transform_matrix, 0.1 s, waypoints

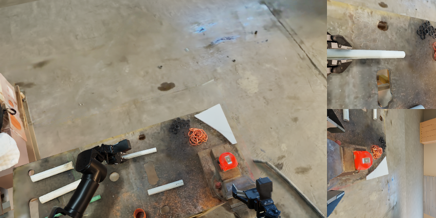R 355 -338 245, 79 19 -58, 24 -97 0, 107. L 514 198 45, 21 -43 -88, -95 -29 -8, 21. Camera 80 -5 1337, 49 1 -87, 2 -100 0
right matrix: 0.562 0.236 0.793 0.355 0.138 -0.972 0.192 -0.338 0.816 0.002 -0.579 0.245; gripper: 0.107
left matrix: 0.222 -0.953 0.206 0.514 -0.856 -0.292 -0.427 0.198 0.467 -0.081 -0.880 0.045; gripper: 0.021

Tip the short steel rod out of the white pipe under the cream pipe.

left matrix: 0.236 -0.951 0.200 0.498 -0.876 -0.297 -0.381 0.263 0.421 -0.086 -0.903 0.052; gripper: 0.009
